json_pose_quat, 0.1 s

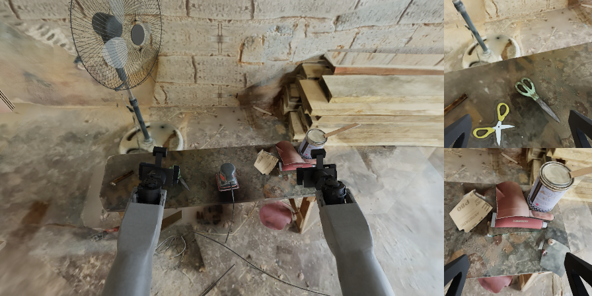R 607 -284 254, 79 -8 -60, 2 -99 16, 89. L 604 288 268, 80 8 -59, -3 -98 -17, 89. Base. Camera 161 61 978, 60 0 -80, 0 -100 0
{"right": {"position": [0.607, -0.284, 0.254], "rotation": [0.067, 0.894, 0.044, 0.441], "gripper": 0.089}, "left": {"position": [0.604, 0.288, 0.268], "rotation": [0.071, -0.890, 0.050, -0.448], "gripper": 0.089}, "base": [0.000, 0.000, 0.000]}

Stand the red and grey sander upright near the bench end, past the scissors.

{"base": [0.009, 0.001, -0.010]}
